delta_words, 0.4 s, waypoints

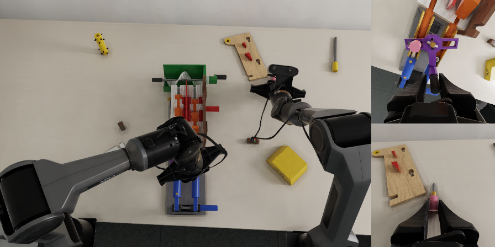R 282 824 479, 12 64 76, 99 0 -16, 14. L 17 709 158, 13 99 -7, 89 -9 44, 21. Camera 840, -1 93 38, 100 1 0

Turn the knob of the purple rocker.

R right 0 tipaway 0 close 12 L left 4 up 4 near 1 cw 1 tipleft 1 close 1
